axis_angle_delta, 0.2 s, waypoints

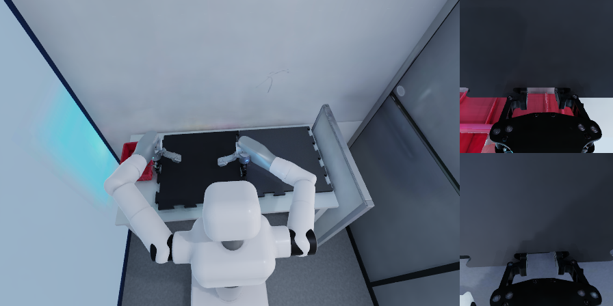R 490 -92 53, 6 -2 -100, 100 6 6, 36. L 527 394 45, 5 11 -99, -100 -5 -5, 36. Camera -196 26 1246, 56 -3 -83, -4 -100 1

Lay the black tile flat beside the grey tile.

right position: 0.7 0.8 -0.3; rotation: -0.37 0.93 -0.02 1.1; gripper: 7.0
left position: 0.7 0.8 -0.9; rotation: -0.36 0.83 0.43 1.2; gripper: 7.0
